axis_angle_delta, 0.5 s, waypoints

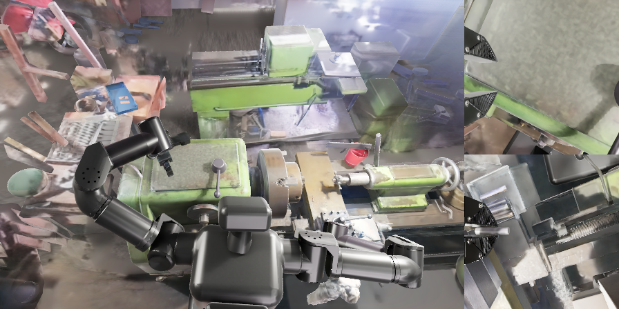R 210 -390 -191, 25 -3 -97, 95 -20 25, 9. L 386 337 117, 0 0 -100, -84 -55 0, 39. Camera -200 23 1154, 56 2 -83, 7 -100 2

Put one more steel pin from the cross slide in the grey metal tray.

right position: -7.0 -4.5 -8.9; rotation: -0.05 0.57 0.82 21.1; gripper: 0.0
left position: 0.0 0.0 0.0; rotation: 0.27 -0.55 -0.79 0.1; gripper: 4.0
